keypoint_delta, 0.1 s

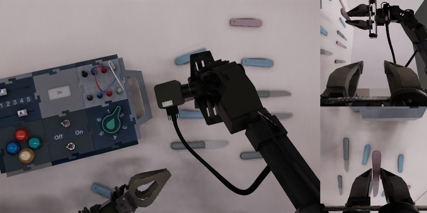R 172 737 95, 0 100 -2, -23 2 97, 19. L 79 646 -80, 85 -2 53, -2 -100 0, 44. Camera 844, 11 99 9, 99 -11 0

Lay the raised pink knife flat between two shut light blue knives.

R497527524493502524506500487 L497503497501499501499508500
